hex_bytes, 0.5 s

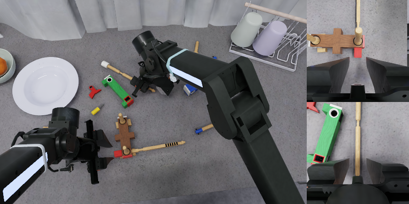R -39 719 379, -30 93 19, 50 -1 87, 35. L -122 686 120, 46 88 8, 19 -1 -98, 33. Camera 756, 1 92 38, 100 -1 0

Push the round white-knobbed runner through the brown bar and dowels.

8068068BA8008008009AF8008008008008008009E3
